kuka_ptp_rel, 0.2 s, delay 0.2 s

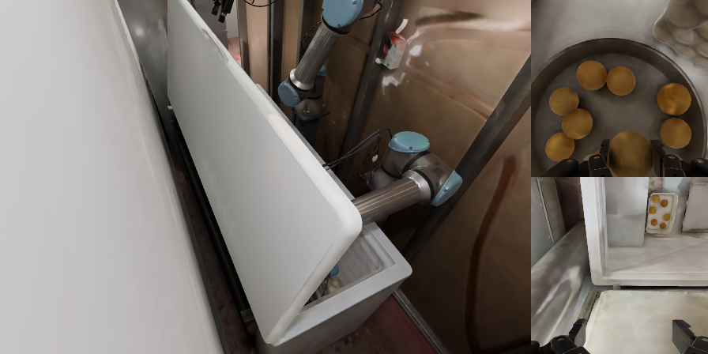R joints 23 -115 104 -92 -64 -63, 357 -537 1035, 48 -3 -88, 6 100 0, 88. L joints 88 5 98 -193 -90 -30, 443 384 105, 0 0 -100, -43 90 0, 45. Camera 769 695 1471, -31 -59 -75, -89 46 0

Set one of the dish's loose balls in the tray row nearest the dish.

R: PTP_REL {A1 1.07, A2 0.99, A3 1.09, A4 -2.07, A5 -0.63, A6 0.53}
L: GRIP(4.4)
